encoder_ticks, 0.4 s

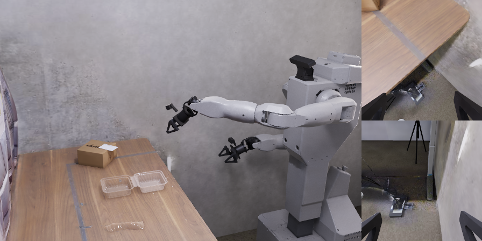R joints 31 -4 -4 126 -5 -26 1, 448 -254 -146, 94 0 -35, 0 -100 0, 89. L joints 94 15 -91 -57 92 51 0, 839 -107 157, 48 -45 -75, -68 -73 0, 76. Torso joints -450. Base. Camera 1427 1747 915, -31 -89 -34, -94 33 0
2396,2003,2007,3482,1992,1748,2056,89,3118,2213,1011,1396,3100,2628,2051,76,-450,0,0,2048

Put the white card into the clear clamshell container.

2396,2003,2007,3482,1992,1748,2056,89,3131,2201,977,1413,3110,2622,2073,76,-450,0,0,2048
